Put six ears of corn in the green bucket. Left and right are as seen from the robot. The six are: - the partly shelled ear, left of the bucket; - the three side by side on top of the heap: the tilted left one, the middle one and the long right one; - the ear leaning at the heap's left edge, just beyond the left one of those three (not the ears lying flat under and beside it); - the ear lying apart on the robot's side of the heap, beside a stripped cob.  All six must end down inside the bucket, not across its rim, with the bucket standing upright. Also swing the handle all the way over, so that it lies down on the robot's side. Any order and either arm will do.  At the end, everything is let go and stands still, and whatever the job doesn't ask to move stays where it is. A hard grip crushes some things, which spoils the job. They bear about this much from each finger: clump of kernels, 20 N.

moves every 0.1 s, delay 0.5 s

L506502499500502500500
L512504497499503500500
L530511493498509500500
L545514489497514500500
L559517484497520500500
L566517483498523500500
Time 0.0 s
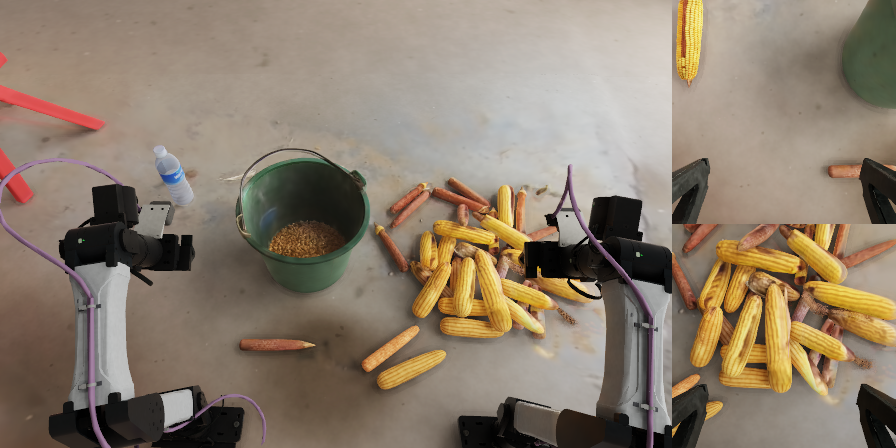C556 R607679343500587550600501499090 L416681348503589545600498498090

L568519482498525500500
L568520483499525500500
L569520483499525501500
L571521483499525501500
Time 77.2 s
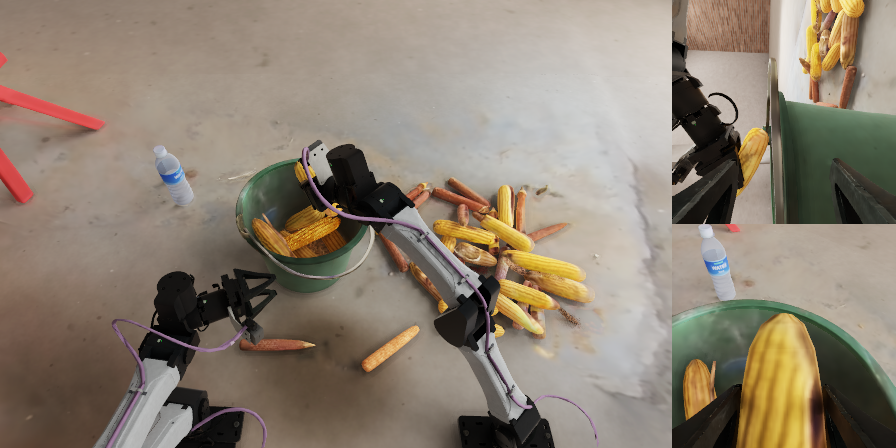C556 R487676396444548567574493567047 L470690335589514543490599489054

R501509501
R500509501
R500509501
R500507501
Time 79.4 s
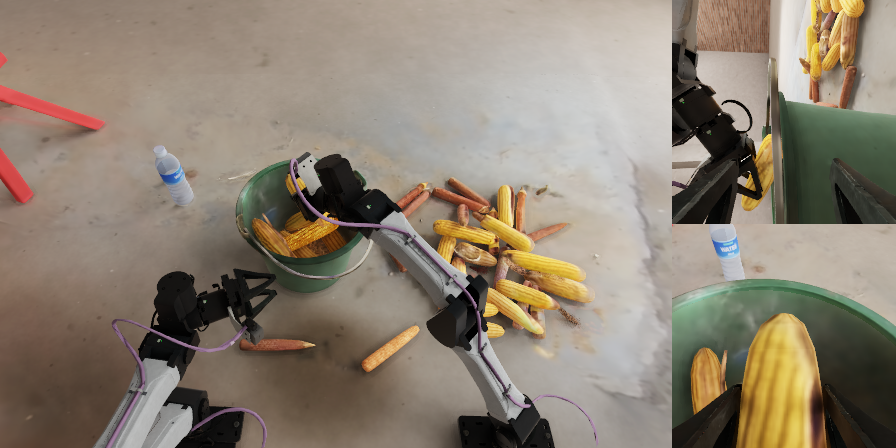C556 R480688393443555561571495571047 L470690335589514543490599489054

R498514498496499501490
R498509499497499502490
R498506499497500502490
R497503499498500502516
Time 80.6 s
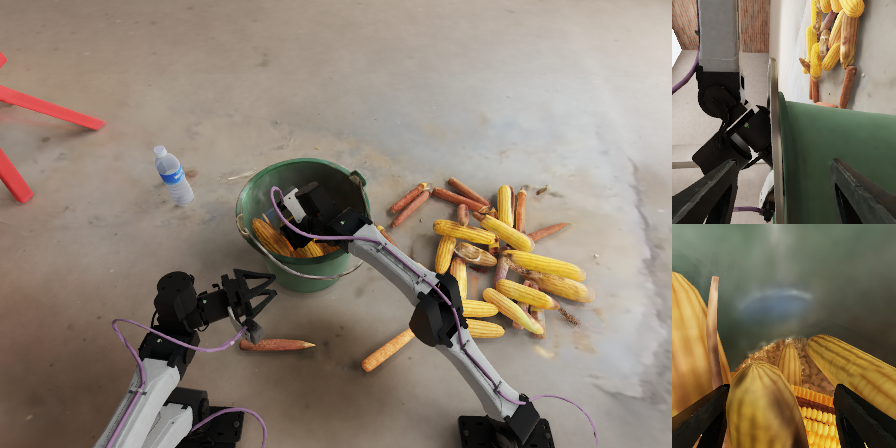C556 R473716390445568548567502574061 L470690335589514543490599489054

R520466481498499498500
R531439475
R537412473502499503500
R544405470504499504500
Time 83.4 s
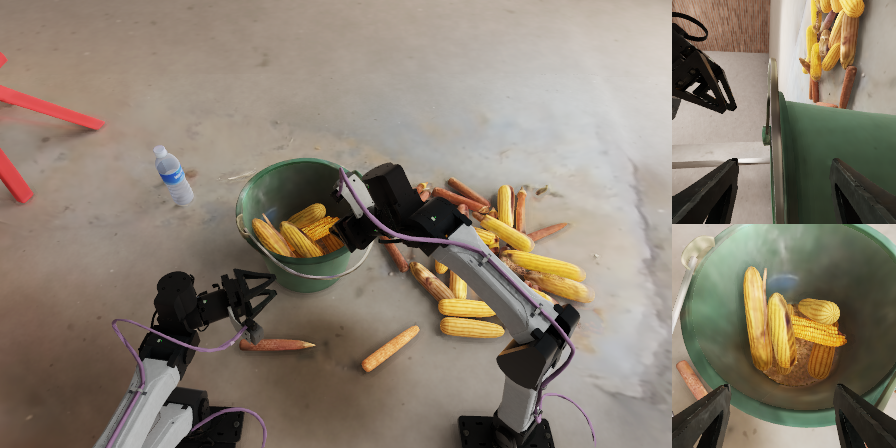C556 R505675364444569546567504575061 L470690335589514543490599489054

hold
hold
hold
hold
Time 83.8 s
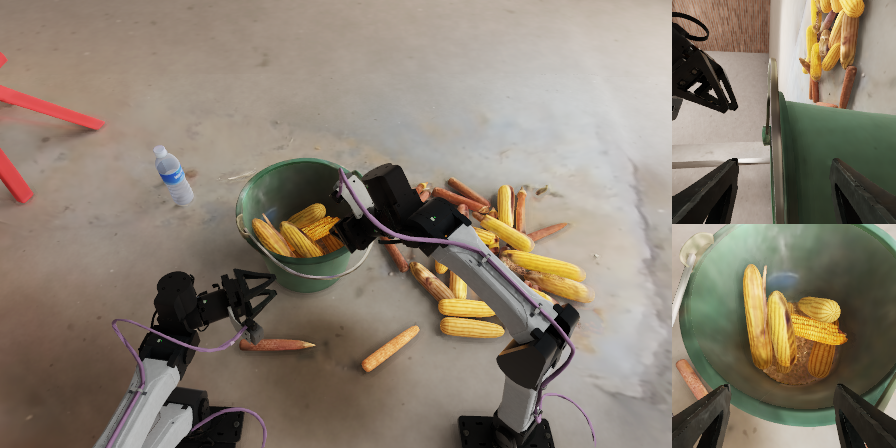C556 R505675364444569546567504575061 L470690335589514543490599489054

hold
hold
hold
hold
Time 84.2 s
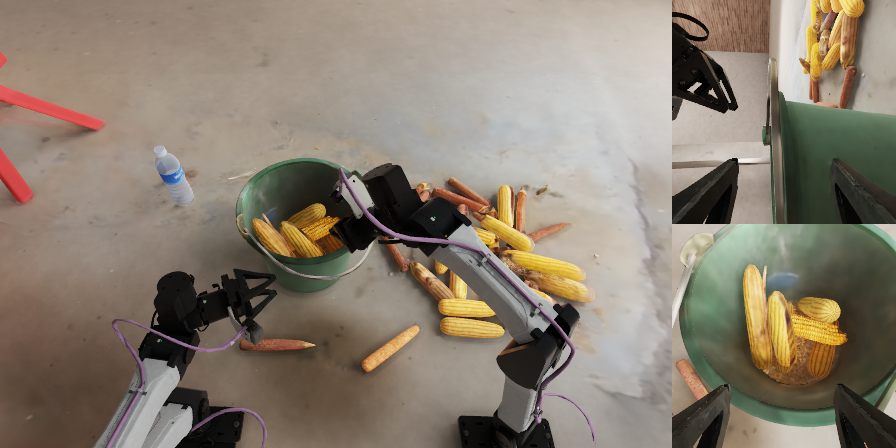C556 R505675364444569546567504575061 L470690335589514543490599489054

done
